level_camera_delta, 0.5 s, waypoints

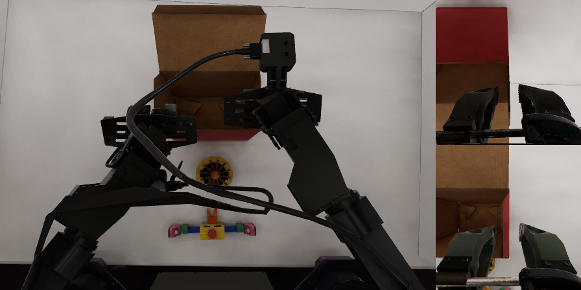R 92 575 119, -1 94 34, 100 1 1, 28. L -104 598 107, -2 86 52, -100 -2 0, 29. Camera 854, 1 100 7, 100 -1 0

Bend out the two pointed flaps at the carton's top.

R501504497499501500501 L499486504503500498501
